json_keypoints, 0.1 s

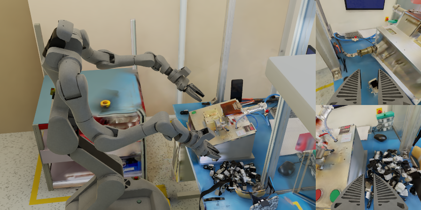R 525 -243 108, 71 16 -68, 3 -98 -19, 23. L 569 263 117, 72 -43 -55, -49 -87 3, 48. Base. Camera 25 -1521 1324, 13 82 -56, 99 -15 0
{"right": {"points": [438.9, -261.9, 190.2, 523.8, -222.1, 112.4, 525.2, -263.8, 104.2]}, "left": {"points": [483.2, 314.1, 183.4, 552.7, 233.5, 118.4, 586.0, 292.2, 116.3]}, "base": [0.0, 0.0, 0.000]}

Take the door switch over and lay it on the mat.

{"right": {"points": [434.7, -285.7, 211.1, 516.9, -234.7, 139.5, 518.9, -252.9, 131.6]}, "left": {"points": [469.7, 297.2, 192.0, 530.4, 204.3, 132.4, 574.9, 265.9, 130.3]}, "base": [-0.1, 0.1, 0.000]}
